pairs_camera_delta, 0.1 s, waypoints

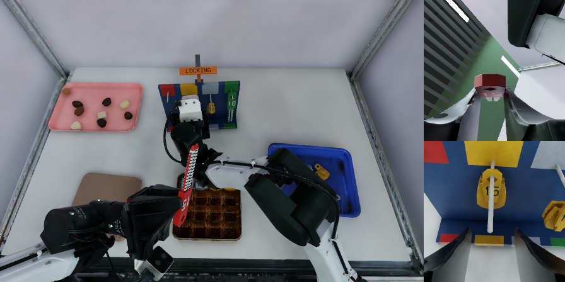R -60 -73 770, -7 -78 63, 99 -10 -2, 45. L -48 97 383, 92 -4 -39, 37 -20 91, 26. Camera 737, 0 -49 -87

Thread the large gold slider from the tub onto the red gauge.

R: position x=+2 y=+19 z=-43 rotation rx=+3.3 ry=-2.7 rz=+3.0 grip=+1 | L: position x=-1 y=+0 z=-1 rotation rx=+0.0 ry=+0.1 rz=+0.2 grip=-26
